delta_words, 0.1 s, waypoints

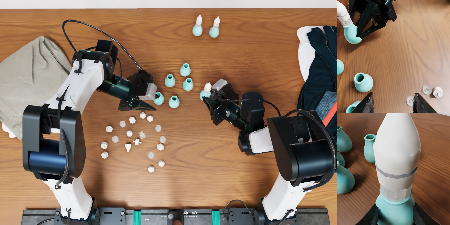R 131 851 354, -62 39 68, 75 4 66, 27. L -38 766 298, 80 58 -16, -19 0 -98, 38. Camera 908, 1 94 33, 100 -1 0

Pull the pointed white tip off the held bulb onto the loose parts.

R left 50 up 12 near 37 tipaway 3 ccw 9 close 10 L right 9 near 2 tipaway 0 open 1
